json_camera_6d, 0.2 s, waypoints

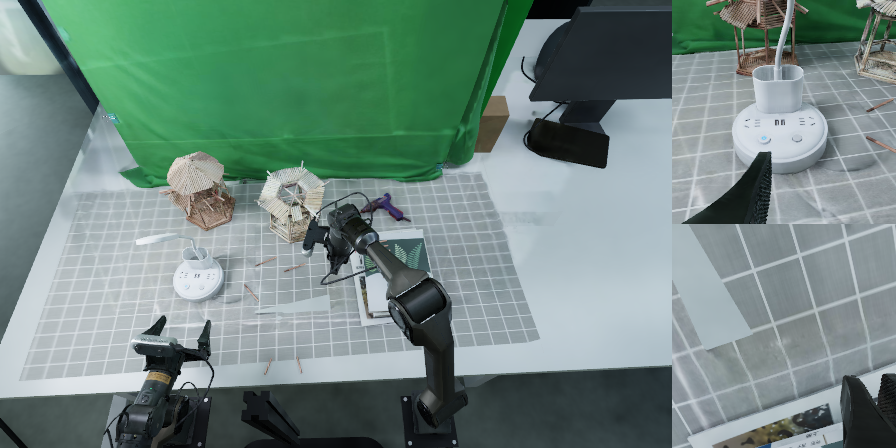R 4 94 1039, -6 46 88, 22 -86 46, 12. L -351 233 892, 8 -65 75, 100 10 -2, 100. Camera 1025, 2 -54 -84
{"right": {"position": [0.004, 0.094, 1.039], "rotation": [-0.975, -0.218, 0.052, 0.217, -0.859, 0.463], "gripper": 0.012}, "left": {"position": [-0.351, 0.233, 0.892], "rotation": [0.060, -0.751, -0.658, 0.995, 0.097, -0.020], "gripper": 0.100}}

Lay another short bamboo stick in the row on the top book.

{"right": {"position": [-0.045, 0.158, 0.997], "rotation": [-0.872, -0.449, 0.194, 0.485, -0.740, 0.467], "gripper": 0.018}, "left": {"position": [-0.351, 0.233, 0.892], "rotation": [0.059, -0.750, -0.658, 0.995, 0.097, -0.021], "gripper": 0.100}}
